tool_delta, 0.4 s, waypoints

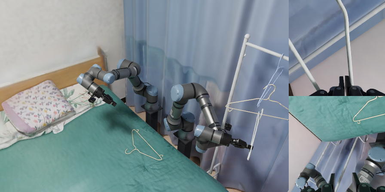R -221 1120 1456, 79 55 -29, 5 41 91, 30. L 611 1076 992, 90 2 -43, -22 -82 -52, 6. Camera 1598, 0 58 81, 100 0 0

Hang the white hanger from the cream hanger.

R500500500500500500499 L505495516500505498494
